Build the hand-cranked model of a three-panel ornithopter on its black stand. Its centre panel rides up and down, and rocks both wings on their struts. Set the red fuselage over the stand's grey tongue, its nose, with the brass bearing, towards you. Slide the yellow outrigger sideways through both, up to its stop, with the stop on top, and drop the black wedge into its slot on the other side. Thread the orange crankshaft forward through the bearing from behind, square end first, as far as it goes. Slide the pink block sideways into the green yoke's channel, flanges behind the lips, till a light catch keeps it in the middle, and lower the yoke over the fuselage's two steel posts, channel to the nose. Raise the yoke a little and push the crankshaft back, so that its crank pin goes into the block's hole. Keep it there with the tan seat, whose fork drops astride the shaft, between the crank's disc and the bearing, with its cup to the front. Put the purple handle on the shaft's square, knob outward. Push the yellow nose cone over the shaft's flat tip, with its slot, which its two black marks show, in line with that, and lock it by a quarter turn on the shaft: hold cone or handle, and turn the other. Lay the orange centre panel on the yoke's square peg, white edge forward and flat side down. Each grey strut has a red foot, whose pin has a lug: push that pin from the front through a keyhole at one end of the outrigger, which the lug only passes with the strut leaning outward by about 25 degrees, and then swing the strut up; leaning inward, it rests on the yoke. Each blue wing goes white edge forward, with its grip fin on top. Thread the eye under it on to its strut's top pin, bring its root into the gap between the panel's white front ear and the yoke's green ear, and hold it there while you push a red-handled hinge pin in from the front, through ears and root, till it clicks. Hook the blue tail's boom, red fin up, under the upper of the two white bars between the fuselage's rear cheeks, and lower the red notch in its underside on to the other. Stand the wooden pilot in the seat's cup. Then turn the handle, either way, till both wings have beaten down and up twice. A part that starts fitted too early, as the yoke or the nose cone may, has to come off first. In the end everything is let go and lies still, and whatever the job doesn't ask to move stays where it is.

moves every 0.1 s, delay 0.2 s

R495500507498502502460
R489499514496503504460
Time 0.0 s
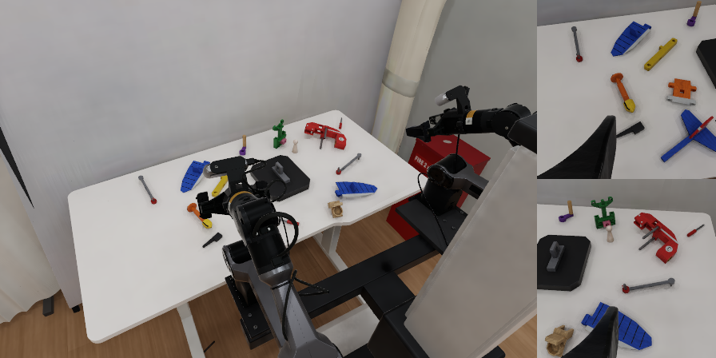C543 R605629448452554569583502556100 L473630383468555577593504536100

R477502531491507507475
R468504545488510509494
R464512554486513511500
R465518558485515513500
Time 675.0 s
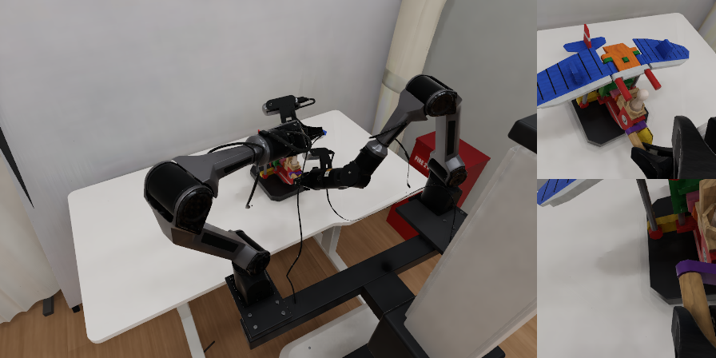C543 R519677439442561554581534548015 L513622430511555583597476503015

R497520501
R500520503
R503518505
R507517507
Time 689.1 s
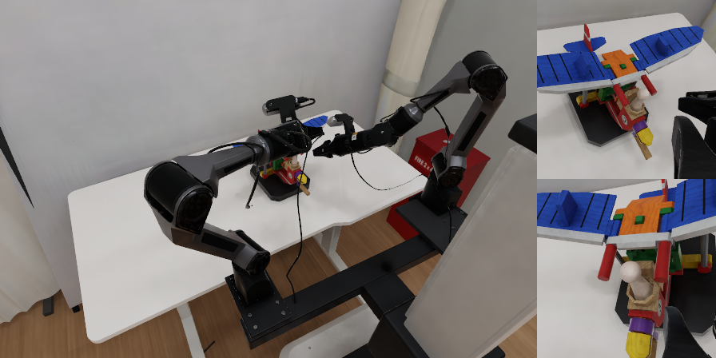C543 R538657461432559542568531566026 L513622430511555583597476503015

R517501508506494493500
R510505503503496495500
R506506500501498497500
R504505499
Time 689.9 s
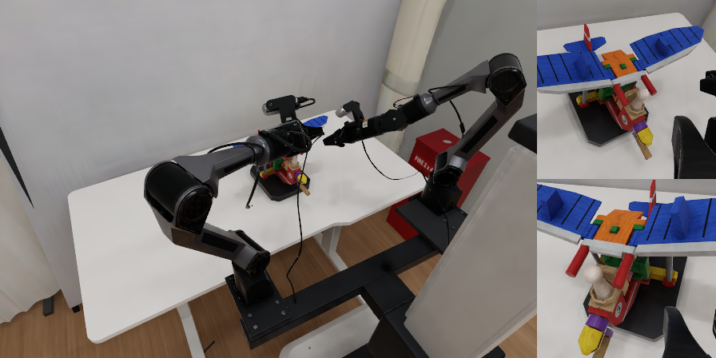C543 R544655466433561541563519575026 L513622430511555583597476503015

hold
hold
hold
hold
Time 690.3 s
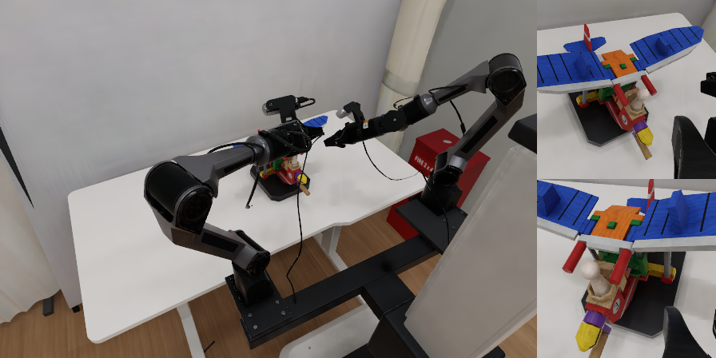C543 R545656466433562541564519575026 L513622430511555583597476503015

hold
hold
hold
hold
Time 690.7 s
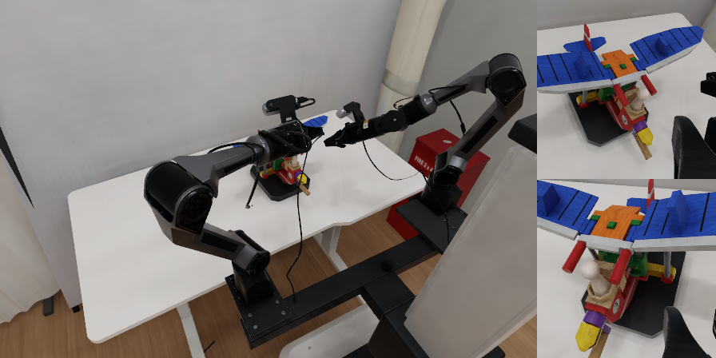C543 R545656466433562541564519575026 L513622430511555583597476503015

hold
hold
hold
hold
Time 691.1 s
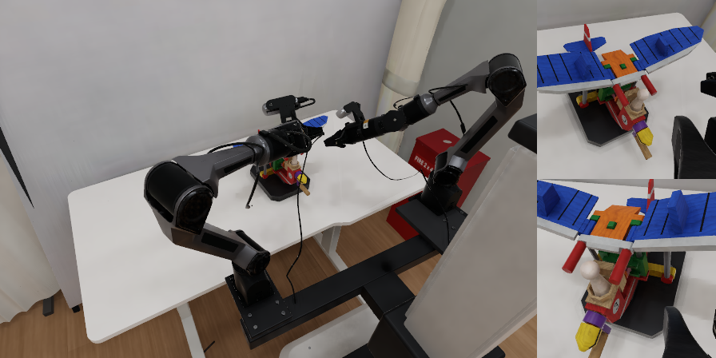C543 R545656466433562541564519575026 L513622430511555583597476503015

hold
hold
hold
hold
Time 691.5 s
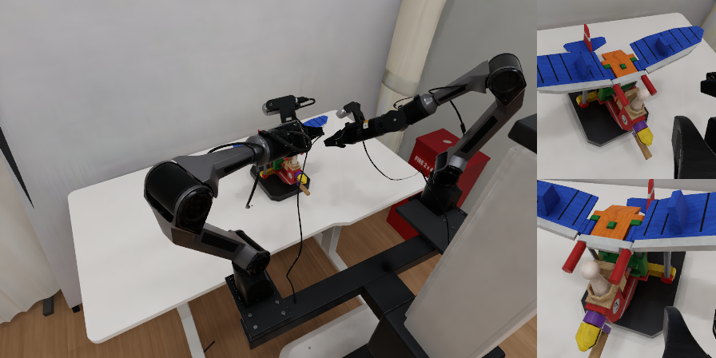C543 R545656466433562541564519575026 L513622430511555583597476503015

done
